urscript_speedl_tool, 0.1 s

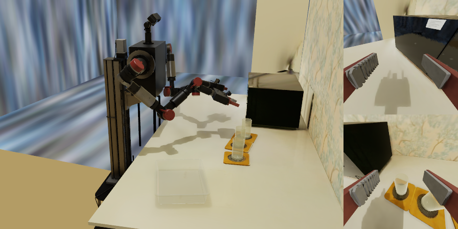R 403 651 1995, 92 40 2, 2 0 -100, 70. L 360 642 2323, 68 31 66, 69 1 -72, 70. Base. Head 0 48. Camera 890, 0 34 94, 100 0 0

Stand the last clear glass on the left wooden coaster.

halt
